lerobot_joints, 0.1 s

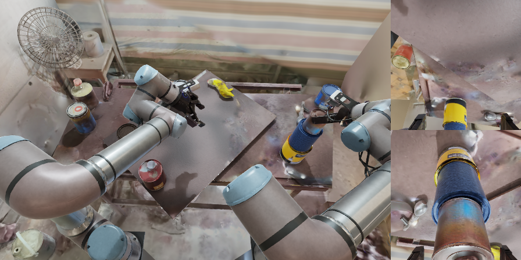R joints 34 -109 113 -104 -57 -67, 450 -479 348, 55 17 -82, -26 97 3, 87. L joints 60 -87 109 -139 -127 51, 476 -9 302, 0 -70 -71, 100 0 0, 87. Camera -122 34 1061, 57 -1 -82, 2 -100 3
{"right_j1.pos": 33.6, "right_j2.pos": -108.9, "right_j3.pos": 112.5, "right_j4.pos": -104.4, "right_j5.pos": -56.7, "right_j6.pos": -67.2, "right_grip.pos": 100, "left_j1.pos": 59.5, "left_j2.pos": -87.1, "left_j3.pos": 109.1, "left_j4.pos": -138.6, "left_j5.pos": -126.8, "left_j6.pos": 51.0, "left_grip.pos": 100}

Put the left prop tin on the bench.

{"right_j1.pos": 30.6, "right_j2.pos": -112.2, "right_j3.pos": 103.4, "right_j4.pos": -90.0, "right_j5.pos": -56.2, "right_j6.pos": -70.7, "right_grip.pos": 100, "left_j1.pos": 59.5, "left_j2.pos": -87.1, "left_j3.pos": 109.1, "left_j4.pos": -138.6, "left_j5.pos": -126.8, "left_j6.pos": 51.0, "left_grip.pos": 100}
